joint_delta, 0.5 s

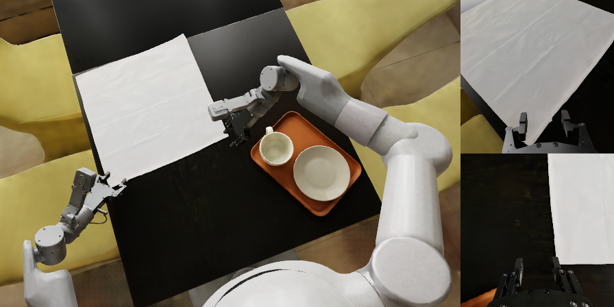R joints 62 40 -76 -72 23 19 69, 455 -108 83, -10 54 -84, 100 4 -8, 40. L joints 2 43 4 -91 -17 24 -45, 463 262 65, 58 -55 -60, -69 -72 -1, 48. Camera 157 15 1009, 26 -10 -96, -37 -93 0

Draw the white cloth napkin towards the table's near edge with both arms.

R532439436587503420477501 L492513511517503489474495
